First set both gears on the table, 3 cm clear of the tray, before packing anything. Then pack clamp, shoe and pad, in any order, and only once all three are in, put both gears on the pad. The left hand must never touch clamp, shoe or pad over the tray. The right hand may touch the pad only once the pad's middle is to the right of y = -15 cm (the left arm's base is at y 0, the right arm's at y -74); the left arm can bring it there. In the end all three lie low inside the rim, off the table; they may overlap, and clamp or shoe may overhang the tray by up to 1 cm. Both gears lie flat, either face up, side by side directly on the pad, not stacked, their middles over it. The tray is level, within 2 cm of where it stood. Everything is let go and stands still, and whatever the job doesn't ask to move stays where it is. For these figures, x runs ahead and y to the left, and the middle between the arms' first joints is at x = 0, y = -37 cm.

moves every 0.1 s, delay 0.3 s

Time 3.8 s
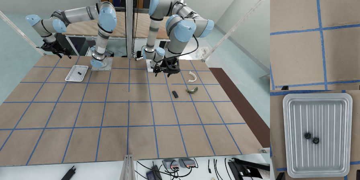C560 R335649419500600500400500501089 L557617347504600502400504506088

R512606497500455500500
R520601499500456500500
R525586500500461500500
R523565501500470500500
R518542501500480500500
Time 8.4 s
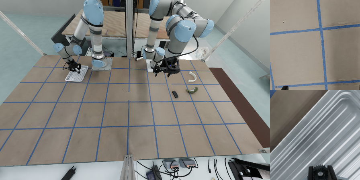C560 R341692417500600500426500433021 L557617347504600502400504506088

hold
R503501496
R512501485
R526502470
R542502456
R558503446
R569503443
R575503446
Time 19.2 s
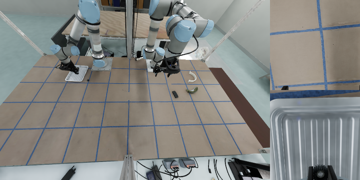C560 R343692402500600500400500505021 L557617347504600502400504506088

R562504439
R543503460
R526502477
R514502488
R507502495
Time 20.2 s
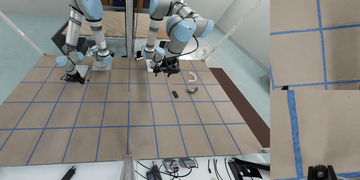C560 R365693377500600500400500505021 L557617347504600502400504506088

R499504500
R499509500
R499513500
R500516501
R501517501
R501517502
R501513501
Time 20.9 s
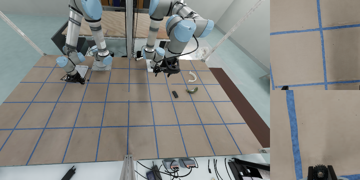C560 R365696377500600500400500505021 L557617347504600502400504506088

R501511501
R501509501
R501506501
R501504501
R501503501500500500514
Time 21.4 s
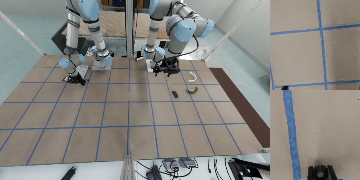C560 R365699377500600500400500505021 L557617347504600502400504506088

R501502501500500500512
R501498501500500499512
R501494501500500499512
R500489501500500499534
R500483500500500500522
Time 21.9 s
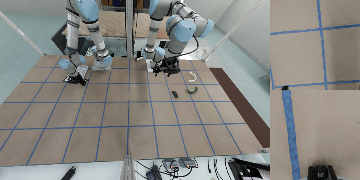C560 R365700377500600500400500505022 L557617347504600502400504506088

R499480499499500500523
R499478499499500500523
R499483499500500500513
R499488499
R499492499
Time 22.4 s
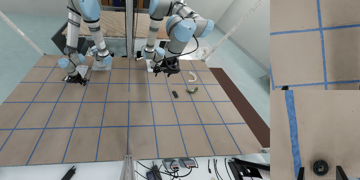C560 R365696378500600500400500505056 L557617347504600502400504506088

R499495500
R499497500
R500498500
hold
hold
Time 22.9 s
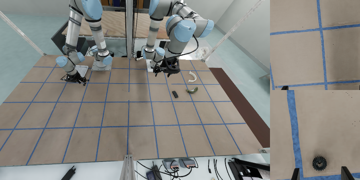C560 R365694378500600501400500505056 L557617347504600502400504506088

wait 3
L505506497
L519521489500498500500
L541544479500495501500
L568572472500492501500
L594598470499489502500
L581583477499491501500
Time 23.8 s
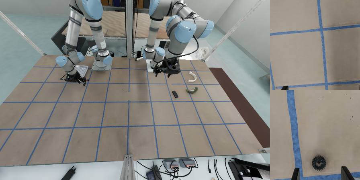C560 R365693377500600500400500505056 L560619345504600502400504505088

L596598486499490502500
L572573493500492501500
L587589503499490501500
L599601515499489501500
L582584516499491501500
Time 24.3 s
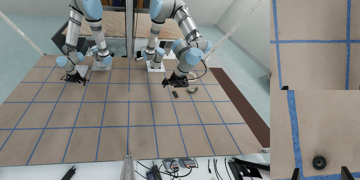C560 R365694378500600500400500505056 L585645338502600502400502495088

L588592529499489501500
L585591540499489501500
L566571534499491501500
L562569540499491501500
L551560540499492501500
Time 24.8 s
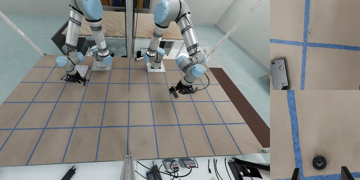C560 R365694378500600501400500505056 L613674344501600501401501484088

L540548535499494501500
L528534526500496501500
L516521516
L509511509
L504506504
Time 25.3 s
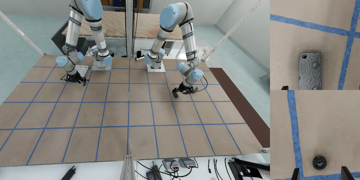C560 R365694378500600501400500505056 L627690354500600500403500477088

L502503502
L501502501
hold
hold
hold
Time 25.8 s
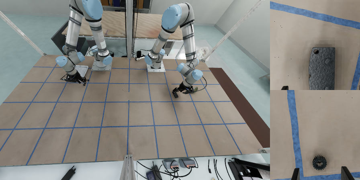C560 R365694378500600501400500505056 L630693356500600500403500476088

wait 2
L500504498499500500467
L500509496499500500467
L500509496500500500467
L500512496
L500513497500500500481
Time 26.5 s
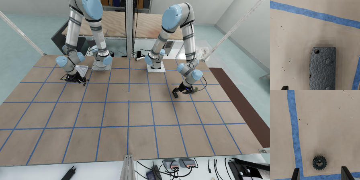C560 R365694378500600501400500505056 L630694356500600500403500476088

L500512497
L501512498
L500513499
L500511500
L499509500
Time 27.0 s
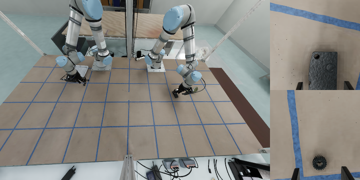C560 R365694378500600501400500505056 L630697355500600500403500476055

L499508500
L499505500
L500504500
L500502499500500500460
L500501499500500500460
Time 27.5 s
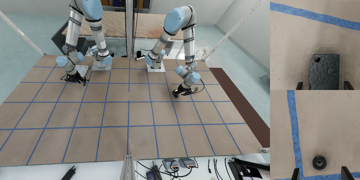C560 R365693378500600500400500505056 L630700355500600500403500476055

L500500499500500500460
hold
L500496499500500499460
L499491500500500499460
L499487500500500500460
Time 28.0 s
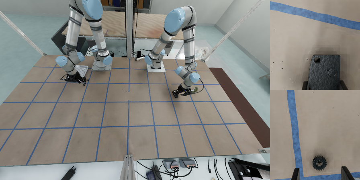C560 R365693378500600500400500505056 L630701355499600500403500476040

L500484500500500500460
L501482499
L501481499
L501485499
L501489499
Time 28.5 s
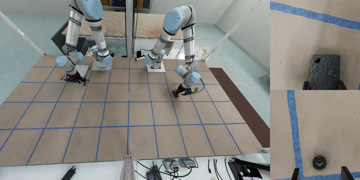C560 R365693378500600500400500505056 L629698355499600500403500475040

L501493499
L501496499
L501497499
hold
hold
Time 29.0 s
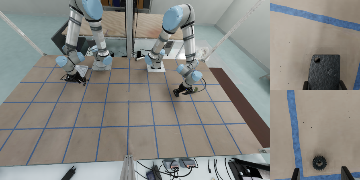C560 R365693378500600500400500505056 L630695355499600500403499475040

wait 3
L496501499
L485501493
L468501485500501500490
L445501477500503500490
L422501469500504500490
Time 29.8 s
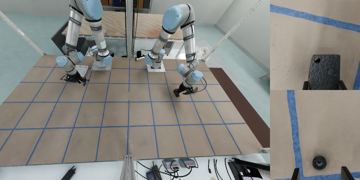C560 R365693378500600500400500505056 L630694354500600500403500475040

L398501465500505500490
L375501465500505500490
L397501475500504500490
L381501480500504500490
L366501488501505500490
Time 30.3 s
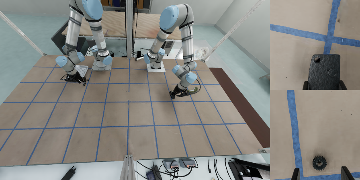C560 R365693378500600500400500505056 L609694346500600500402500479040

L390501492501504500490
L371501501501505500490
L356501512500505500490
L382501513500504500490
L366501525500505500490
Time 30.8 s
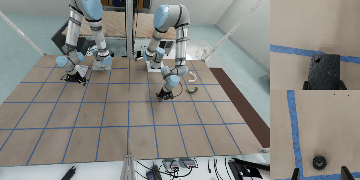C560 R365693378500600500400500505056 L573694340500600500401500483040

L402501522500503500490
L385501535501504499490
L372501549501505499490
L395501543501504499490
L386501556500505500490
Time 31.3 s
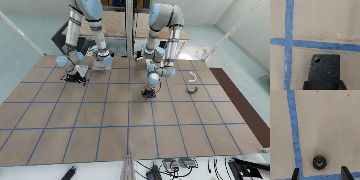C560 R365693378500600500400500505056 L536694344500600500401499488040

L385501566500505500490
L410501555500504500490
L409501563500504500490
L415501567500503500490
L419501569500503500490
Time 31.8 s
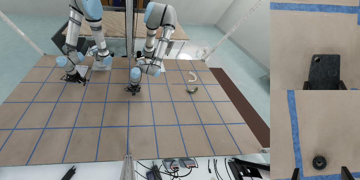C560 R365693378500600500400500505056 L501694359500600500400500492040

L430501564
L447501551
L466501535
L480501521
L490501512
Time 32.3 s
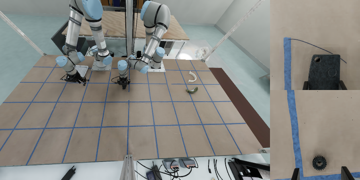C560 R365693378500600500400500505056 L476694379500600500400500495040

L495501506
L498501503
L499501502
hold
hold
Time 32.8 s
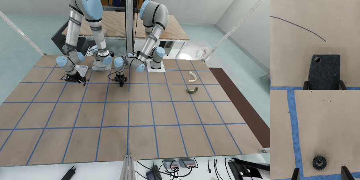C560 R365693378500600500400500505056 L473694383500600500400500496040

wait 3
L501503499
L501506499
L501509499
L500511499
L501513500
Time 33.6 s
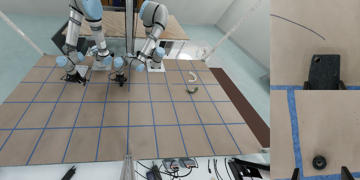C560 R365693378500600500400500505056 L473695383500600500400500496040

L501513500
L501512500
L501510500
L501509500
L501506500
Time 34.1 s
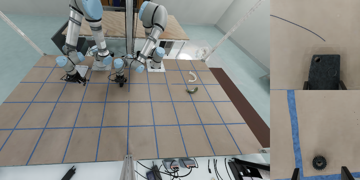C560 R365693378500600500400500505056 L472698383500600500400500496040

L501504500
L501503500500500500514
L501502500500500500511
L501498500500500500511
L501494500500500500511
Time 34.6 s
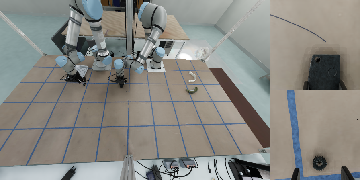C560 R365693378500600500400500505056 L472700383500600500400500496040

L501490500500500500482
L501486500500500500471
L500483500500500500473
L500482499500500500473
L500485499500500500486
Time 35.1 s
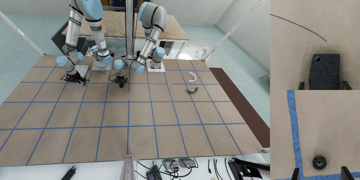C560 R365693378500600500400500505056 L473699383500600500400500496051

L499489499
L499493499
L499495499
L500496499
L500497499
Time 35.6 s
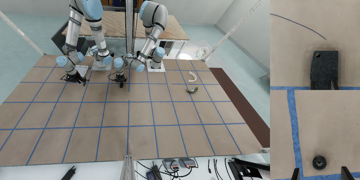C560 R365693378500600500400500505056 L473695383500600500400500496023

L500498499
hold
hold
hold
hold
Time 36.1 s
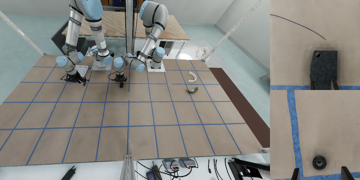C560 R365693378500600500400500505056 L473695383500600500400500496023

hold
L502500497
L510500486500496500500
L522500471500492500500
L539499452500486500500
L558499433500480500500
L579498417500474500500
L601498404500469500500
L584498424500474500500
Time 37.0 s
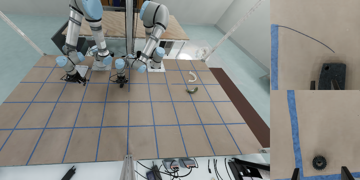C560 R365693378500600500400500505056 L479694375500600500401500488023

L602498420501471500500
L622498419501467500500
L601499436501473500500
L626499433501468500500
L595500454500476500500
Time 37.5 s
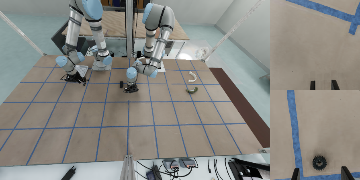C560 R365693378500600500400500505056 L507693349500600500408500460023

L623499451500471500500
L595499465500478500500
L627498463500471500500
L599499474501477500500
L631498476501470500500
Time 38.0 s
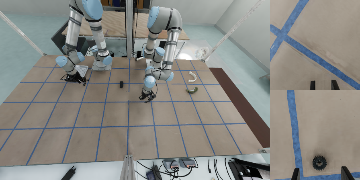C560 R365693378500600500400500505056 L544693331500600500426500433023

L602499484501477500500
L634499489500470500500
L603499494500477500500
L634499502500471500500
L602499504500478500500
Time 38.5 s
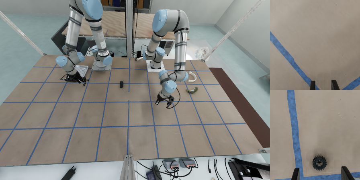C560 R365693378500600500400500505056 L575692324500600500444500417023

L630498515500472500500
L599499514500478500500
L624498526500472501500
L640498539500468501500
L615498535500474501500
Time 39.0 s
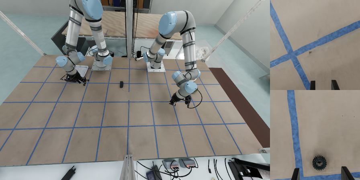C560 R365693378500600500400500505056 L612691326500600500468500405024

L625498547500471500500
L625498557500470500500
L598499547500476500500
L598498555500475500500
L591498557500477500500
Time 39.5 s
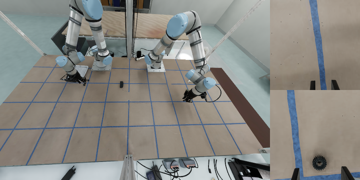C560 R365693378500600500400500505056 L652690338500600500500500400024

L586498559500478501500
L575499555500480501500
L556500543500485501500
L536501529500490500500
L520501517500494500500
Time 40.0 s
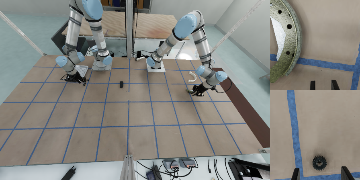C560 R365693378500600500400500505056 L677689354500600500522500402024

L510501509500497500500
L504501504
L502501502
hold
hold
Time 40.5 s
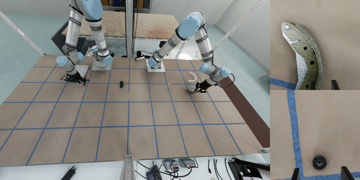C560 R365693378500600500400500505056 L686689361500600500530500405024

R503500498
R512500493
R527500485
R546500477500499500500
R566499470
R586499467500498500500
R605499468500497500500
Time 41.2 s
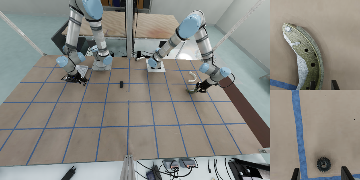C560 R371694375500600501400500505056 L686689361500600500530500405024

R622500472500497500500
R635500481500496500500
R607500489
R613499498
R618499508500497501500
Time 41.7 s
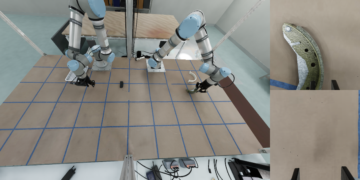C560 R398693366500600501400500502056 L686689361500600500530500405024

R629499519
R603499518
R604500527500498500500
R600500534
R599500541500498500500
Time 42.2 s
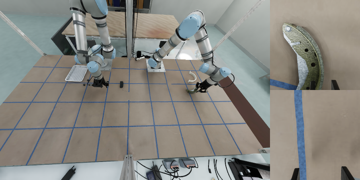C560 R437693368500600500400500499056 L686689361500600500530500405024

R593499544
R579499541499498500500
R558499533
R537500523
R522500513
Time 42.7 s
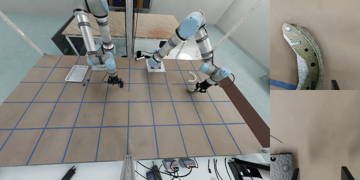C560 R463693378500600500400500498056 L686689361500600500530500405024

R511500507
R506500503
R503500501
hold
hold
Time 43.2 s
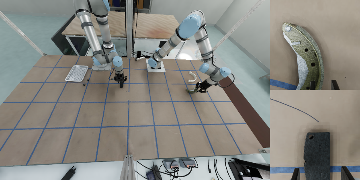C560 R472693384500600500400500497056 L686689361500600500530500405024

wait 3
R499503498 L503503501
R499506496 L505506502
R500509495500499500500 L507509502
R499512494 L509513503500501500500
R500513495 L507515502
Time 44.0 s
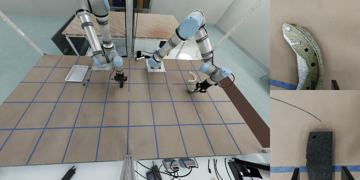C560 R472694384500600500400500497056 L686689361500600500530500405024

R500514496 L506516501
R499511498 L504513501
R499512499 L502513501
R499512501 L501513501
R499511501 L501512501
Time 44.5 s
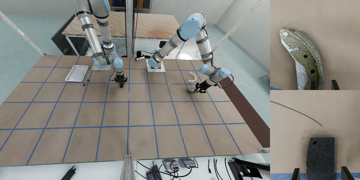C560 R473697382500600499400500496056 L688693361500600500529500404024

R499510501 L501511501
R499509501 L501509501
R499506501 L500507501
R499504501 L500505501
R499502501501500500460 L500503500501500500476
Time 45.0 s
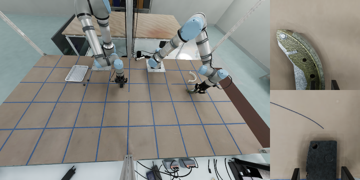C560 R473700382500600499400500496056 L688696362500600500529500404024

R499501501501500500460 L500502500501500500476
R499501501501500500460 L501501500501500500476
L501501500
R499497500500500500460 L501497500500500500489
R499492500500500500460 L500493500500500500491
